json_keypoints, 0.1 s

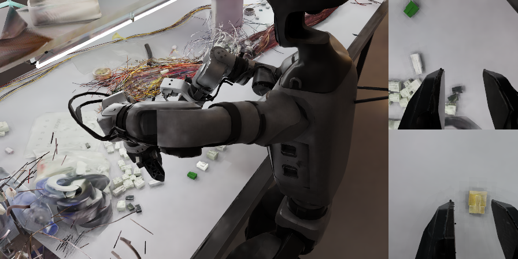R 326 -18 41, 45 21 -87, 39 -92 -2, 33. L 201 213 111, -25 -24 -94, -71 70 0, 33. Camera -156 624 656, 43 -65 -63, -83 -55 0
{"right": {"points": [272.2, -43.7, 145.1, 316.0, 6.0, 41.6, 336.7, -42.5, 40.6]}, "left": {"points": [230.9, 242.2, 223.8, 182.5, 231.8, 111.3, 220.3, 194.4, 111.1]}}

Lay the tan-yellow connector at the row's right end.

{"right": {"points": [279.8, -44.4, 137.4, 326.3, 0.4, 32.9, 343.4, -49.4, 32.5]}, "left": {"points": [231.0, 242.5, 224.0, 182.7, 231.8, 111.5, 220.3, 194.8, 111.3]}}
